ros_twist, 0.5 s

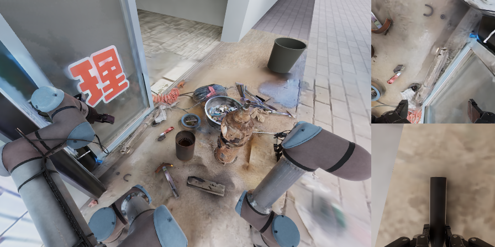R 490 -626 13, -1 0 -100, 28 96 0, 24. L 383 449 419, 49 -1 -87, 0 100 -1, 87. Camera -100 52 981, 66 0 -75, 3 -100 3

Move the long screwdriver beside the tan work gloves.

right_twist: {linear: {x: 0.046, y: -0.008, z: 0.107}, angular: {x: 0.00, y: -0.01, z: -0.17}}
right_gripper: {position: 0.000}
left_twist: {linear: {x: 0.000, y: 0.000, z: 0.000}, angular: {x: 0.00, y: 0.00, z: 0.00}}
left_gripper: {position: 0.087}
